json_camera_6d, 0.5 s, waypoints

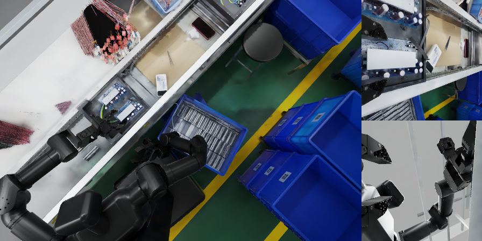R -245 187 957, -56 -2 -83, -42 87 26, 36. L -339 -25 1051, 54 -47 69, 71 71 -7, 38. Camera 1828, 0 -9 -100
{"right": {"position": [-0.245, 0.187, 0.957], "rotation": [-0.713, -0.499, 0.493, -0.424, 0.867, 0.263], "gripper": 0.036}, "left": {"position": [-0.339, -0.025, 1.051], "rotation": [0.458, -0.527, -0.716, 0.705, 0.706, -0.068], "gripper": 0.038}}

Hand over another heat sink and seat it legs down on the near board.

{"right": {"position": [-0.245, 0.187, 0.958], "rotation": [-0.713, -0.498, 0.493, -0.424, 0.867, 0.263], "gripper": 0.037}, "left": {"position": [-0.338, -0.026, 1.048], "rotation": [0.456, -0.524, -0.719, 0.706, 0.705, -0.065], "gripper": 0.000}}
